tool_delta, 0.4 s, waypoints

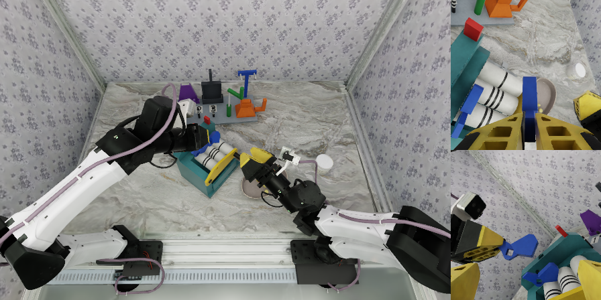R 63 601 337, -66 -22 72, 43 68 60, 74. L -67 572 376, 58 65 50, 81 -53 -25, 7. Camera 855, -1 86 50, 100 1 0

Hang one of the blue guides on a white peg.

R518485528499513499499 L520517491495483461493
